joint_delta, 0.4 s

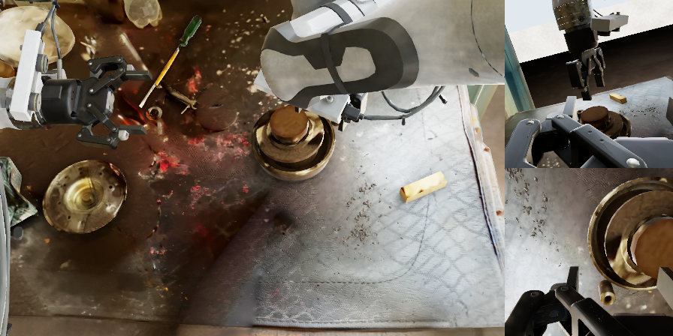R joints 18 19 11 -116 -4 134 59, 524 -18 129, -1 0 -100, 48 88 0, 79. L joints 13 30 15 -117 -71 70 -15, 492 256 218, -2 -100 0, -97 2 -25, 89. Camera 2 -1 852, 50 11 -86, 6 -99 -10

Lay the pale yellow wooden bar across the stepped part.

R475397464359524541584489
